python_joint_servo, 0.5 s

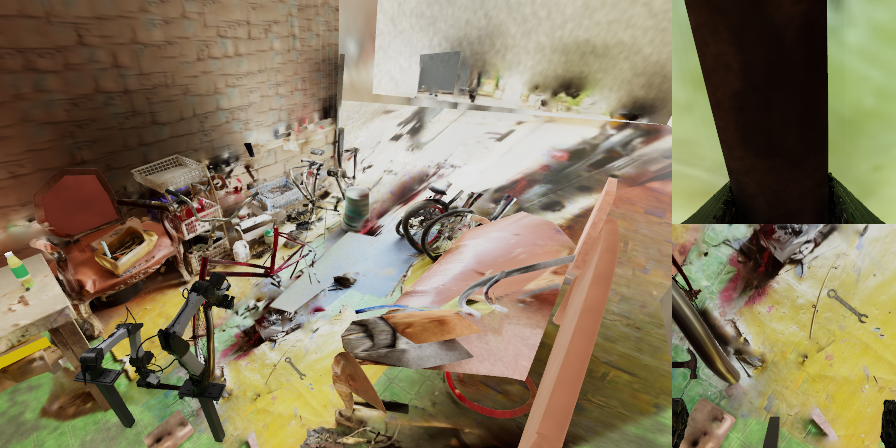R joints -14 77 99 -84 -6 -11, 277 -327 785, 47 0 -88, -3 -100 -2, 94. L joints 7 200 91 18 -1 101, 235 307 14, -3 0 -100, -100 7 3, 38. Camera -818 -1054 2013, 84 11 -53, 13 -99 0
right.servo_j([-0.246, 1.352, 1.727, -1.467, -0.112, -0.194])
right.gripper.move(0.094)
left.servo_j([0.123, 3.493, 1.582, 0.312, -0.014, 1.768])
left.gripper.move(0.038)

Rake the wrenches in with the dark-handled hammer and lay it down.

left.servo_j([0.125, 3.484, 1.571, 0.313, -0.015, 1.769])
left.gripper.move(0.000)
